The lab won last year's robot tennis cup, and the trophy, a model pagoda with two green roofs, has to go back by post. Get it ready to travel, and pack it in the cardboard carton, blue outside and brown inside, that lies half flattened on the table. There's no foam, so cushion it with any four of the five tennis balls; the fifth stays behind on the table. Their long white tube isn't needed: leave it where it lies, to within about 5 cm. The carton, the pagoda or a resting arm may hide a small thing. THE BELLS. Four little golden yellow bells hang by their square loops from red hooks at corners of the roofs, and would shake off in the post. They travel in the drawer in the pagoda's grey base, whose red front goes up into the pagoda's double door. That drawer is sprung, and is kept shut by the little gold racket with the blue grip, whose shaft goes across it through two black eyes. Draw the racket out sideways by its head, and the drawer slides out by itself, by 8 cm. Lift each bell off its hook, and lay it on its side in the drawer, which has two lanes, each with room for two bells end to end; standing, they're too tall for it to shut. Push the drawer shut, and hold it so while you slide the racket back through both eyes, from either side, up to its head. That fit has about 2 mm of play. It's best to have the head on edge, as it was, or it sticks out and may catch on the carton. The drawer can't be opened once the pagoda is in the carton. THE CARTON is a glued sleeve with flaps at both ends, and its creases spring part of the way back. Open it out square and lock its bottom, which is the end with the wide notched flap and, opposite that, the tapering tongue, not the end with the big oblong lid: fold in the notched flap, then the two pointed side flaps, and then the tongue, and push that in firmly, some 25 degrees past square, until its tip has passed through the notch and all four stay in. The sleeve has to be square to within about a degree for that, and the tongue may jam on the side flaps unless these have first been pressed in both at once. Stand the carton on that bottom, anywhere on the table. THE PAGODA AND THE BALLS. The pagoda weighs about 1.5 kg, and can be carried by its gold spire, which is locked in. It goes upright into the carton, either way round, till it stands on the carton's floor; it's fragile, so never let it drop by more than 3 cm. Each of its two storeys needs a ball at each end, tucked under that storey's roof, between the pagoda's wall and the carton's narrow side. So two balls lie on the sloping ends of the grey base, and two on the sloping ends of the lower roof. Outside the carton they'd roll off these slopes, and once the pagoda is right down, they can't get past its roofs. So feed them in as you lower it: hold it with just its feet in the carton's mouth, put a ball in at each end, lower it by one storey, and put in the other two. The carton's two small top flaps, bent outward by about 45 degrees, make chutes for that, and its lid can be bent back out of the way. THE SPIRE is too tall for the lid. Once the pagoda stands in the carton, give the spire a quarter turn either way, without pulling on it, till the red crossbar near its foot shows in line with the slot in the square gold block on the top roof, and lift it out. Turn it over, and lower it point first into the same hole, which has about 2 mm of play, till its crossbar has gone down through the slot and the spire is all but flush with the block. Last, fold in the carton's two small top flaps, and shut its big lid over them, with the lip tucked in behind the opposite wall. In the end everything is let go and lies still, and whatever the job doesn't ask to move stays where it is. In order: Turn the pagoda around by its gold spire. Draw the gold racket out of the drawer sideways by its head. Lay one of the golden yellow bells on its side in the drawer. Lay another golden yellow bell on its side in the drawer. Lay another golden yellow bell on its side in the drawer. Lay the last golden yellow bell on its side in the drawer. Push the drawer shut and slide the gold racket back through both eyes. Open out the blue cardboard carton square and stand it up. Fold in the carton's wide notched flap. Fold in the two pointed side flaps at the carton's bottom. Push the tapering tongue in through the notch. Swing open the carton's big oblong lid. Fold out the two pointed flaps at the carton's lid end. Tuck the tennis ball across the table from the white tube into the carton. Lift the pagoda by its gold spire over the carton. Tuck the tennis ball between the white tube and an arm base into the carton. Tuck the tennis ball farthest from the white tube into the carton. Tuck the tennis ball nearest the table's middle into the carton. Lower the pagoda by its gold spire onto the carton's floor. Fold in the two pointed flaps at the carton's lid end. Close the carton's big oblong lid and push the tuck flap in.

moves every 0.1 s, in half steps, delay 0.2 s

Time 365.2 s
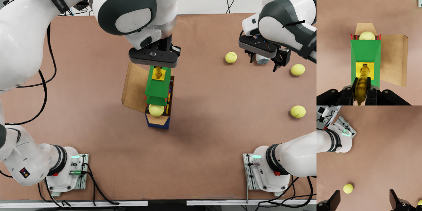C570 R602666348525594475435535567088e639594261 L499642337499600500401499516019e397599283

R524534542490512518500
R528540536490512518500
R532544532490512518500
R540552532490514520500
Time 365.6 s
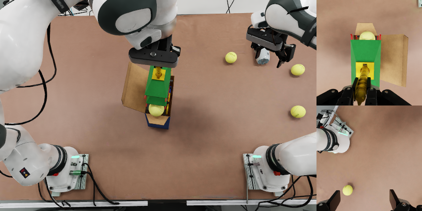C570 R610671355519594471439535571088e639594266 L499642337499600500401499516019e397599283

R530546524492512518500
R534554518494512518500
R538558514494512518500
R546564512494512518500
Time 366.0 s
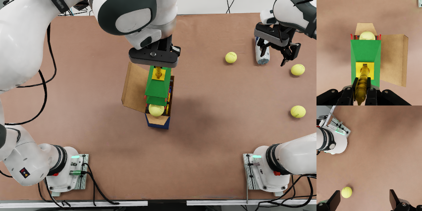C570 R619676360513594467443534575088e639594269 L499642337499600500401499516019e397599283

R534554506496510518500
R536556502496510518500
R538558500498512518500
R546564498498512518500
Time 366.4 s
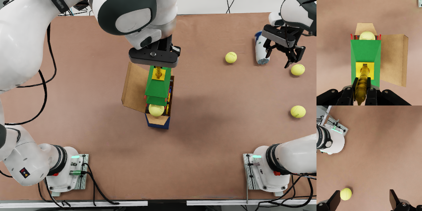C570 R628684362507594466447533578088e640594271 L499642337499600500401499516019e397599283

R534554496498510516500
R538556492498510516500
R540558490498510516500
R548564490500510518500
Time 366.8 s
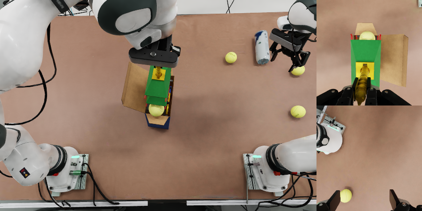C570 R637691362502594465451531581088e641594271 L499642337499600500401499516019e397599283

R536554490500508516500
R538556488500508516500
R538556484500510516500
R546562482500510516500
